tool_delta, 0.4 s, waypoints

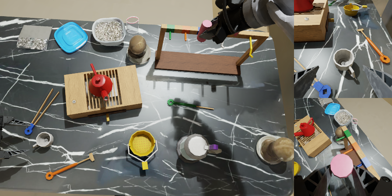R 192 549 381, -47 85 23, 54 8 84, 30. L -389 789 97, 76 64 9, 12 0 -99, 82. Camera 854, 4 95 30, 100 -4 0

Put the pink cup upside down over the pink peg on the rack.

R461595417478507520488 L500500500500500500501
